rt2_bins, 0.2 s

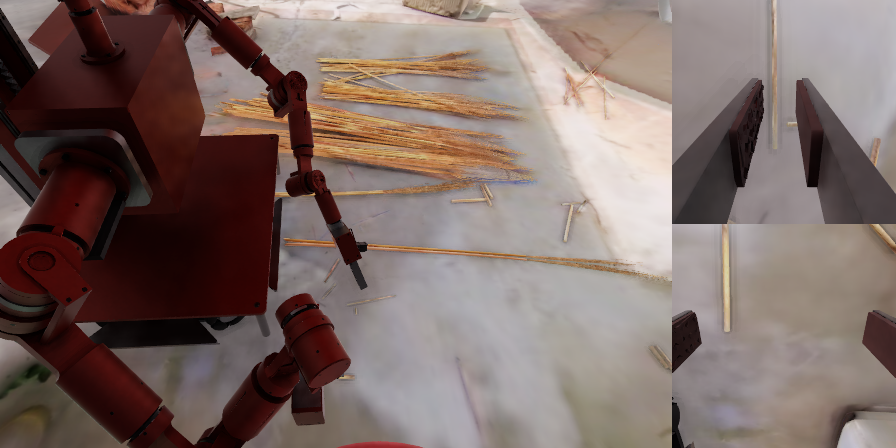R 322 -414 218, 3 -2 -100, 1 -100 2, 94. L 445 -100 53, 36 -53 -76, 12 -79 61, 17. Camera 352 -623 951, 3 63 -78, 100 -5 0

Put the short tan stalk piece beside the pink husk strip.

0 128 128 128 128 128 128 0 126 159 153 146 138 122 209
